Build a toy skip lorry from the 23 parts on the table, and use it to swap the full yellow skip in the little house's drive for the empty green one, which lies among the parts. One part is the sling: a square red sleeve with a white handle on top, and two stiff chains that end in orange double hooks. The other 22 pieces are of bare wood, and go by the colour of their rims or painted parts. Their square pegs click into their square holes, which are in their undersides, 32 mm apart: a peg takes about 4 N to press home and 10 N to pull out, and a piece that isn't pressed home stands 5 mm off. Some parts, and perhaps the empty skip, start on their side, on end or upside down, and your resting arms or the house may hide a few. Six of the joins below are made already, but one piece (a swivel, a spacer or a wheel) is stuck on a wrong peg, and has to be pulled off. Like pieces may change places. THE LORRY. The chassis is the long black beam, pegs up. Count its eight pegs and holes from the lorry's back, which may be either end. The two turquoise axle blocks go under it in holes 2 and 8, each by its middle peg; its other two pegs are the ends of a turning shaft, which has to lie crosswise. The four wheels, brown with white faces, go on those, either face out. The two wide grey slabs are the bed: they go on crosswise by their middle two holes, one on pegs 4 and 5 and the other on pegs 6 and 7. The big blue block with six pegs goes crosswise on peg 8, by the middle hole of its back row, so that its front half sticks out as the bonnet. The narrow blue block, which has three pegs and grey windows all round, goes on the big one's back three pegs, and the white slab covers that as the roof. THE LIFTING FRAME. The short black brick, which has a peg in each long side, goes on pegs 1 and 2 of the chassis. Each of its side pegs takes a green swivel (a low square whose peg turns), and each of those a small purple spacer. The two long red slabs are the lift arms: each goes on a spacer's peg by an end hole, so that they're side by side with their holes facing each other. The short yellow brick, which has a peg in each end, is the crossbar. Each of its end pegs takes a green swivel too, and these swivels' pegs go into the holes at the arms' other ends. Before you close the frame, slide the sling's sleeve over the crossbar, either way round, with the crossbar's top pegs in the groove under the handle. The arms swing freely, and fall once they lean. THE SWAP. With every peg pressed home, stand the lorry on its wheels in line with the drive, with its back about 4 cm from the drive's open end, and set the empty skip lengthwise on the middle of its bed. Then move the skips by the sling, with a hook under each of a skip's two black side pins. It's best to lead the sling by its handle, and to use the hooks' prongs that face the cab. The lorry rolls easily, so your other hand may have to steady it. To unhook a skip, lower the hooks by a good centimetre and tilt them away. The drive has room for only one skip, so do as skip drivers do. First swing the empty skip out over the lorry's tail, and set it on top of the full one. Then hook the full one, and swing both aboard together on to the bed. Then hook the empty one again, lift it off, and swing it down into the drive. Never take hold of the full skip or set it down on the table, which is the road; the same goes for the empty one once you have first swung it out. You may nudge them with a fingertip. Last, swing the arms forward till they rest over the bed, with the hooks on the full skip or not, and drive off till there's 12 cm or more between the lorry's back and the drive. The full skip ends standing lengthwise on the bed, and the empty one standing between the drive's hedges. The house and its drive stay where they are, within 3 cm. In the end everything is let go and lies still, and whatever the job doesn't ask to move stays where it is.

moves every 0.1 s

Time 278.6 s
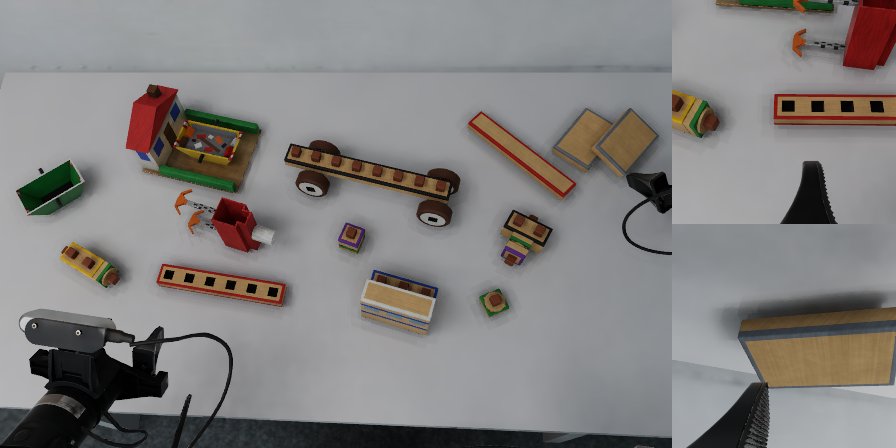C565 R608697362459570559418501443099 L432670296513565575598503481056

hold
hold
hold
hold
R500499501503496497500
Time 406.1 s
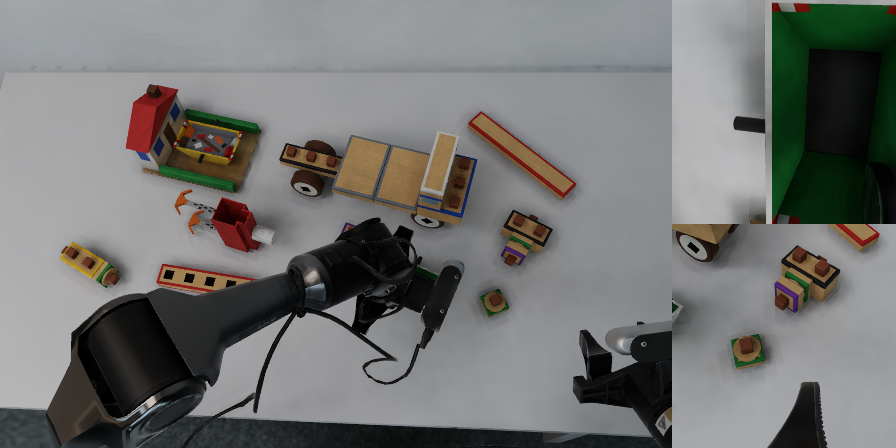C565 R569671292492564576599499511057 L508703317508598517455519413002

L501498502
L501498502
L501498501
L500497501
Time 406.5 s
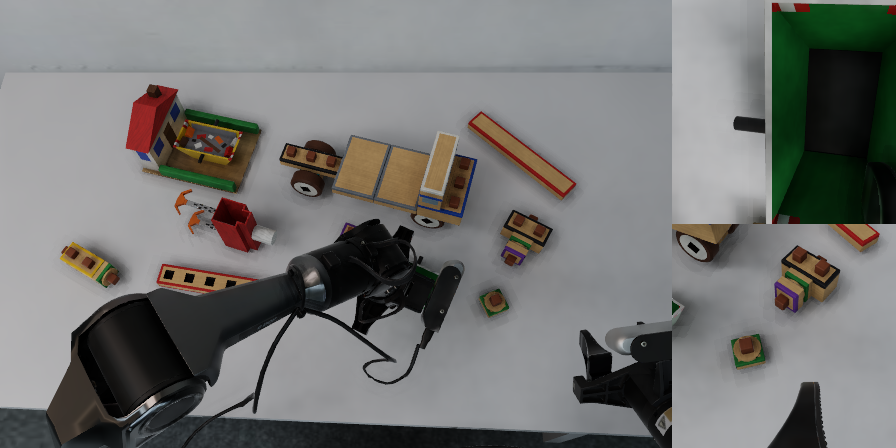C565 R569671292492564576599499511057 L508703317509598518455520413002

L500497501
L500497501
L500498501
hold
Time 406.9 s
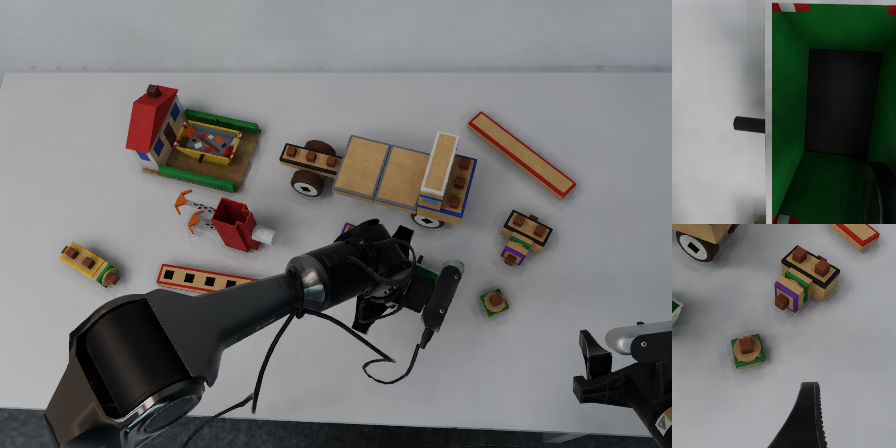C565 R569671292492564576599499511057 L508703317509598518455520413002

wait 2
L500502500
L500504500
L500507500500501499499
L500508500
L500509500
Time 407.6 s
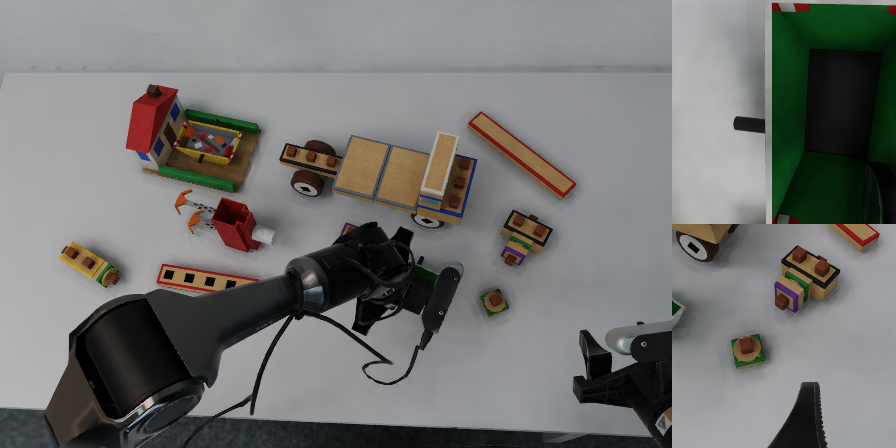C565 R569671292492564576599499511057 L508704317511598519454521414002

L500509501500501499499
L500508500
L499507500
L499506500
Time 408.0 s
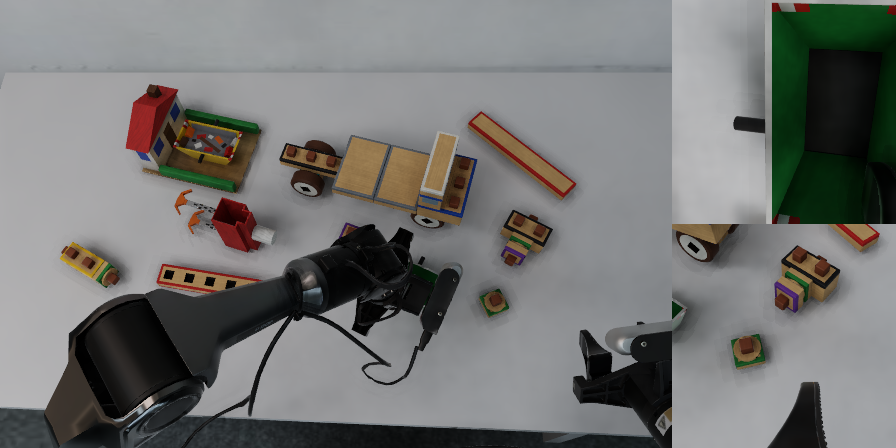C565 R569671292492564576599499511057 L509704317512597519454523414002

L499506500
L499505499
L499505499
L499505499
L499504499
